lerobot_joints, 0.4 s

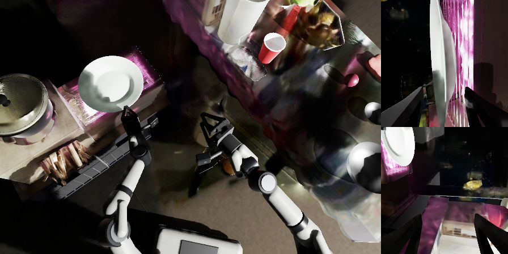R joints -77 24 -46 -94 -10 4 -25, 604 151 502, 60 79 -16, 10 12 99, 58. L joints 59 150 61 -81 56 36 19, 688 464 210, 83 52 -18, -14 -10 -98, 46. Torso joints 164. Base. Camera 321 200 1212, 34 -2 -94, 20 -98 9
{"right_j1.pos": -77.5, "right_j2.pos": 24.2, "right_j3.pos": -45.8, "right_j4.pos": -94.4, "right_j5.pos": -9.6, "right_j6.pos": 4.0, "right_j7.pos": -25.4, "right_grip.pos": 65, "left_j1.pos": 59.2, "left_j2.pos": 149.9, "left_j3.pos": 61.0, "left_j4.pos": -80.9, "left_j5.pos": 55.7, "left_j6.pos": 36.5, "left_j7.pos": 19.1, "left_grip.pos": 51, "t1.pos": 163.8, "forward.pos": 0.0, "left.pos": 0.0, "turn_left.pos": 0.0}

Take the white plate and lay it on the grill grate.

{"right_j1.pos": -77.5, "right_j2.pos": 24.1, "right_j3.pos": -45.7, "right_j4.pos": -94.4, "right_j5.pos": -9.6, "right_j6.pos": 4.0, "right_j7.pos": -25.4, "right_grip.pos": 64, "left_j1.pos": 58.4, "left_j2.pos": 140.8, "left_j3.pos": 66.4, "left_j4.pos": -93.2, "left_j5.pos": 50.3, "left_j6.pos": 45.1, "left_j7.pos": 19.1, "left_grip.pos": 67, "t1.pos": 161.7, "forward.pos": -0.1, "left.pos": -0.1, "turn_left.pos": 0.0}
